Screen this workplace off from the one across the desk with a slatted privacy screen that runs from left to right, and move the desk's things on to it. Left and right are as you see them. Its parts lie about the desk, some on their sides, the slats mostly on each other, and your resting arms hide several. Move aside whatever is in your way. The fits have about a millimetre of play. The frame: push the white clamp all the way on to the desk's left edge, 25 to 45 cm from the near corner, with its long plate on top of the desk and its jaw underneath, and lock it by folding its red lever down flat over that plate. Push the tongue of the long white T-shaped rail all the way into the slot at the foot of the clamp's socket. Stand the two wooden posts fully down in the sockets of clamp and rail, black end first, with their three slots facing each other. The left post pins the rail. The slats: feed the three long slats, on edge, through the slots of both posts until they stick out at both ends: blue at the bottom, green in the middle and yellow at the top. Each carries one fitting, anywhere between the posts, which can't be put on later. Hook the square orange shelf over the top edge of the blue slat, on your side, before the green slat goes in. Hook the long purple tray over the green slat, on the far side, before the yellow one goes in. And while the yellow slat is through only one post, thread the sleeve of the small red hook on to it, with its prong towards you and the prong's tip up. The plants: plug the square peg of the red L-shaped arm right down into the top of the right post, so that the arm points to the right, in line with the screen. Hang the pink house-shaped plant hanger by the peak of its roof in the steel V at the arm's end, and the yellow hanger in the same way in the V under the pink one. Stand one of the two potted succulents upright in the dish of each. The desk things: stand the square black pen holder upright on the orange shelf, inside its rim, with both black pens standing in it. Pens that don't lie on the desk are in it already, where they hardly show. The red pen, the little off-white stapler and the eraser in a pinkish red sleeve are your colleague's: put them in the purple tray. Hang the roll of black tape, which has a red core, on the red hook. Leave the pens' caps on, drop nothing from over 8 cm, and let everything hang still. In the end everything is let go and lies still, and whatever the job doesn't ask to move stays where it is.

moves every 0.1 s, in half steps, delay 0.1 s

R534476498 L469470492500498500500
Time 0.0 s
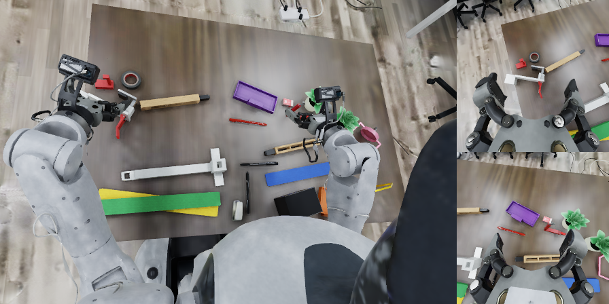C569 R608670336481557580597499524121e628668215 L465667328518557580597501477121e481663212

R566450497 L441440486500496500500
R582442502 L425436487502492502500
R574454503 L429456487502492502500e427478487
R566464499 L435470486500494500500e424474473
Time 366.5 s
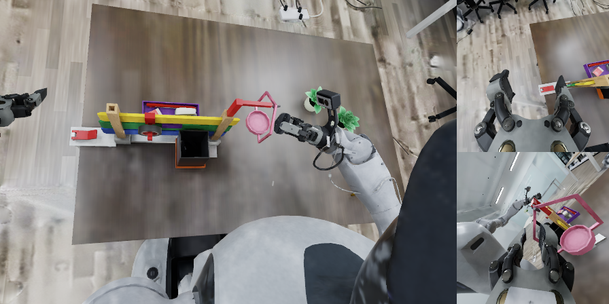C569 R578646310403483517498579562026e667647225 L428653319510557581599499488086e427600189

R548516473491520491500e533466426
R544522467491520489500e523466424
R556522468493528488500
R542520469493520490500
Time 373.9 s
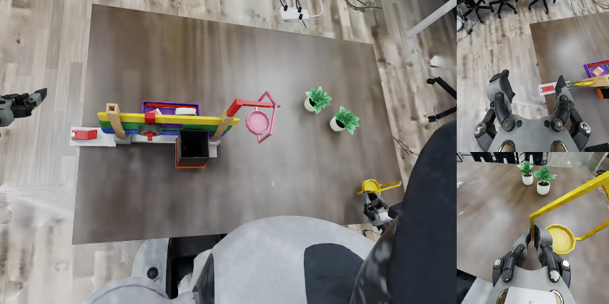C569 R683697273469526592595498532006e666625175 L428653319510557581599499488086e427600189

hold
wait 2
R468498508500492504495
R439498512501484508495
R423498513501478512495
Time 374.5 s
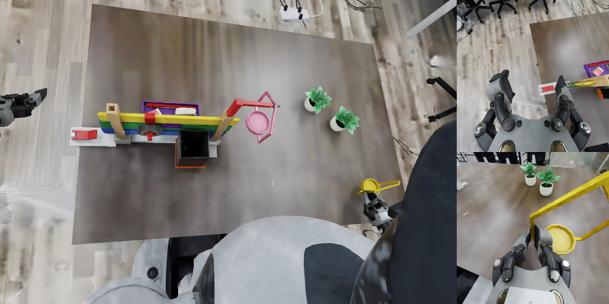C569 R677697274464526590593501537006e666624175 L428653319510557581599499488086e427600189

R447496512503486508495
R449496514502486506495
R435498513503480508495e520496523
R425496515503478510495e524498530
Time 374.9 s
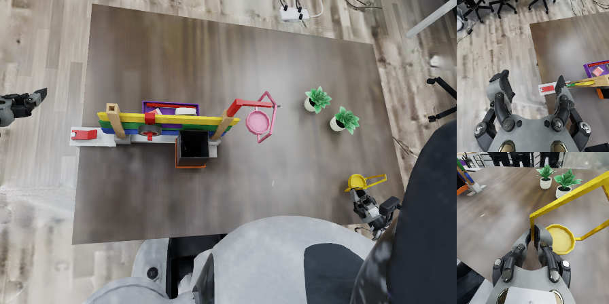C569 R665697277452522585588505548006e668624178 L428653319510557581599499488086e427600189

R447500512502484506495
R447498512502484506495
R435498513502480504495
R425496517504478506495
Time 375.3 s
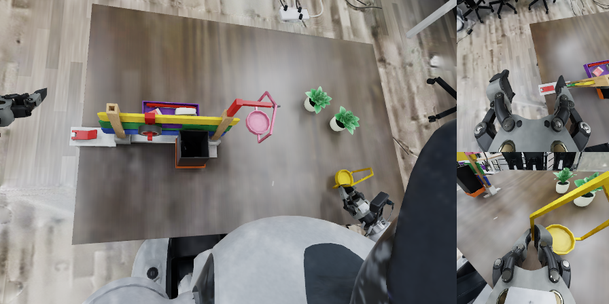C569 R651697279439519577579508560006e671625183 L428653319510557581599499488086e427600189

R447496512502484504495
R449496512502484504495e518500529
R435498513502480504495e518502535
R423496515504476504495
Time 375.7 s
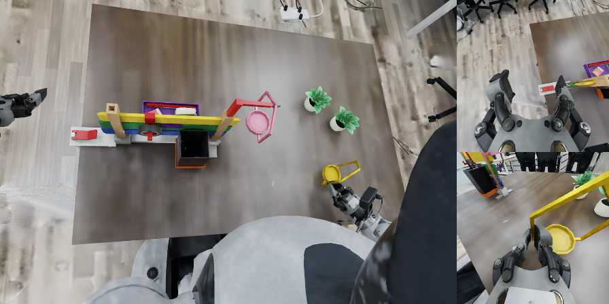C569 R639697281430516569571509570006e673626187 L428653319510557581599499488086e427600189

R447496512504484502495
R449496512502484502495
R435500513502480500495
R425496517504478500495
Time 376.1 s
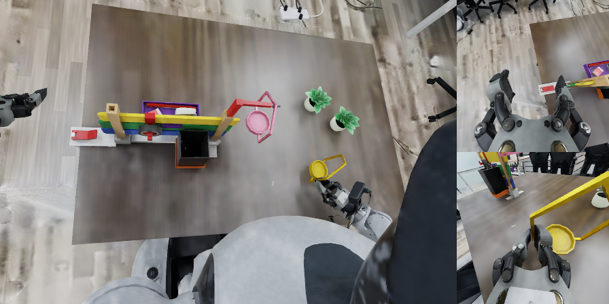C569 R627697284421515560561508579006e675629193 L428653319510557581599499488086e427600189

R447494514504484502495e508508532
R449494512504484500495e508508534
R437498512504480498495
R425496515504478498495
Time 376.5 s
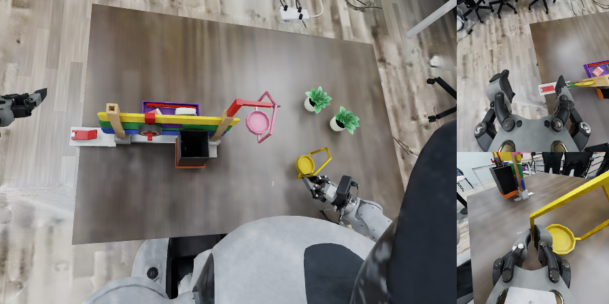C569 R615697286414515549551506586006e675632198 L428653319510557581599499488086e427600189

R449494514504484500495
R447494514504484500495
R435498515504482498495
R429494517506482498495e495522538
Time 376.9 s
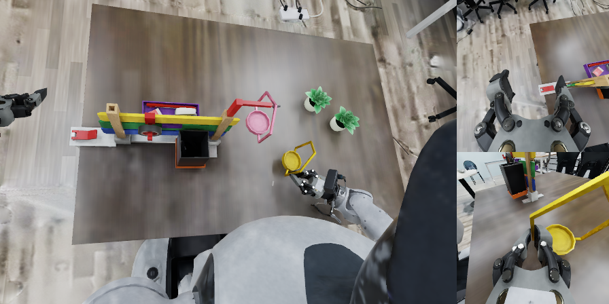C569 R605697287410516540541504591006e674636203 L428653319510557581599499488086e427600189

R447492514504486500495e501512536
R457494509504488498495
R461498509504488496495
R461496509502490498495
